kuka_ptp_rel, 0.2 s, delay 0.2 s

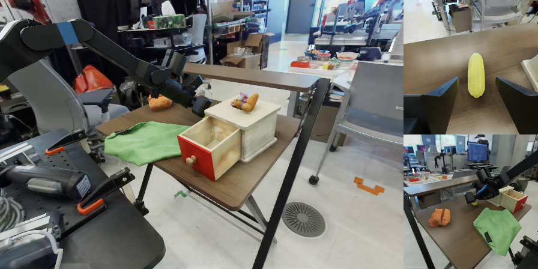R joints 6 151 109 1 11 10, 650 33 47, 75 -12 -65, -15 -99 0, 57. Camera 211 -459 341, 55 65 -52, 73 -68 -8

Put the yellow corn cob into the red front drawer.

PTP_REL {A1 0.03, A2 2.66, A3 3.70, A4 -0.69, A5 0.71, A6 0.07}
GRIP(55.2)
